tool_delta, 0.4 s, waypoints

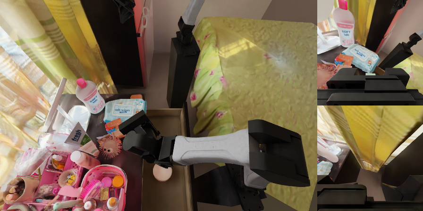R -167 486 729, -71 69 -16, -22 0 98, 74. L -56 636 249, -33 46 82, 84 -26 48, 21. Camera 714, 0 88 47, 100 0 0

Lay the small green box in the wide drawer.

R500500500500500500500 L481539484518499463490
